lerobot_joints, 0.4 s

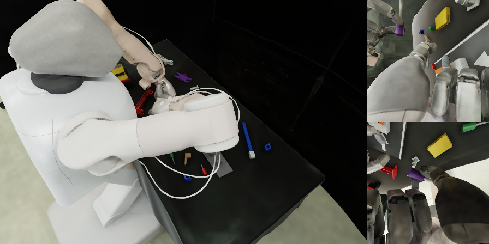R joints 119 -33 -56 112 -129 -36 17, 290 -22 134, 9 29 -95, 19 -94 -27, 13, tips -41 -86 195, -40 -106 195, -22 -78 97, -3 -80 91, 16 -85 80. L joints 101 -34 -48 88 -21 15 1, 356 49 75, -64 -62 -46, 64 -9 -77, 25, tips -43 80 195, -42 113 195, -25 78 97, -3 80 93, 15 86 83. Camera -18 -594 950, 36 49 -79, 80 -61 -1
{"right_j1.pos": 119.4, "right_j2.pos": -33.1, "right_j3.pos": -56.3, "right_j4.pos": 111.8, "right_j5.pos": -128.8, "right_j6.pos": -36.2, "right_j7.pos": 17.2, "right_grip.pos": 13, "right_thumb_x.pos": -41.2, "right_thumb_y.pos": -86.2, "right_thumb_z.pos": 195.3, "right_index_x.pos": -40.0, "right_index_y.pos": -106.4, "right_index_z.pos": 194.7, "right_middle_x.pos": -21.8, "right_middle_y.pos": -78.3, "right_middle_z.pos": 97.3, "right_ring_x.pos": -2.6, "right_ring_y.pos": -79.6, "right_ring_z.pos": 90.7, "right_little_x.pos": 15.7, "right_little_y.pos": -85.5, "right_little_z.pos": 80.2, "left_j1.pos": 100.7, "left_j2.pos": -33.7, "left_j3.pos": -47.6, "left_j4.pos": 88.2, "left_j5.pos": -20.5, "left_j6.pos": 14.9, "left_j7.pos": 1.5, "left_grip.pos": 26, "left_thumb_x.pos": -42.9, "left_thumb_y.pos": 79.5, "left_thumb_z.pos": 194.8, "left_index_x.pos": -41.6, "left_index_y.pos": 113.2, "left_index_z.pos": 195.1, "left_middle_x.pos": -24.6, "left_middle_y.pos": 78.4, "left_middle_z.pos": 97.4, "left_ring_x.pos": -2.9, "left_ring_y.pos": 80.1, "left_ring_z.pos": 93.3, "left_little_x.pos": 15.0, "left_little_y.pos": 85.5, "left_little_z.pos": 82.9}

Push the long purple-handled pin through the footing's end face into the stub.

{"right_j1.pos": 119.4, "right_j2.pos": -33.1, "right_j3.pos": -56.3, "right_j4.pos": 111.8, "right_j5.pos": -128.8, "right_j6.pos": -36.2, "right_j7.pos": 17.2, "right_grip.pos": 0, "right_thumb_x.pos": -41.3, "right_thumb_y.pos": -86.0, "right_thumb_z.pos": 195.4, "right_index_x.pos": -40.0, "right_index_y.pos": -106.5, "right_index_z.pos": 194.8, "right_middle_x.pos": -21.8, "right_middle_y.pos": -78.3, "right_middle_z.pos": 97.3, "right_ring_x.pos": -2.6, "right_ring_y.pos": -79.6, "right_ring_z.pos": 90.7, "right_little_x.pos": 15.7, "right_little_y.pos": -85.5, "right_little_z.pos": 80.2, "left_j1.pos": 103.6, "left_j2.pos": -43.2, "left_j3.pos": -48.5, "left_j4.pos": 101.3, "left_j5.pos": -21.1, "left_j6.pos": -5.2, "left_j7.pos": -9.4, "left_grip.pos": 29, "left_thumb_x.pos": -42.9, "left_thumb_y.pos": 79.5, "left_thumb_z.pos": 194.8, "left_index_x.pos": -41.6, "left_index_y.pos": 113.1, "left_index_z.pos": 195.0, "left_middle_x.pos": -24.7, "left_middle_y.pos": 78.4, "left_middle_z.pos": 97.4, "left_ring_x.pos": -2.9, "left_ring_y.pos": 80.1, "left_ring_z.pos": 93.4, "left_little_x.pos": 15.0, "left_little_y.pos": 85.5, "left_little_z.pos": 82.9}
